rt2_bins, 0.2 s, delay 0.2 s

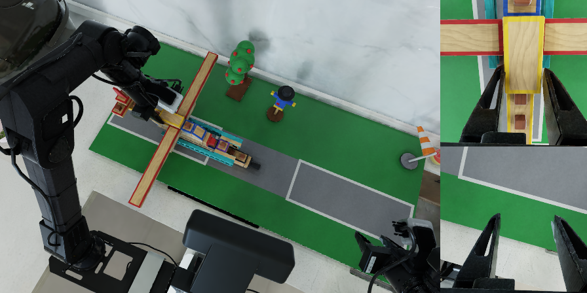R 251 -304 203, 51 11 -85, 21 -98 0, 49. L 369 246 173, -3 -36 -93, -100 8 0, 31. Camera 179 19 740, 27 10 -96, 35 -94 0

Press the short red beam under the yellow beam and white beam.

0 128 128 128 128 128 128 131 128 128 126 128 128 128 255
